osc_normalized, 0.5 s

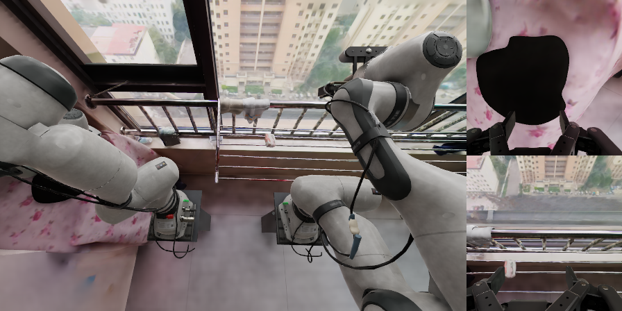R 351 -349 1254, 49 0 -87, 0 -100 0, 89. L 166 737 966, -22 45 -86, 33 -80 -50, 69. Camera -119 2 1768, 40 2 -92, 3 -100 -1

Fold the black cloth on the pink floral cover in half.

[0.000, 0.000, 0.000, 0.000, 0.000, 0.000, -1.00, 0.075, -0.007, -0.251, 0.132, 0.088, -0.014, -0.54]
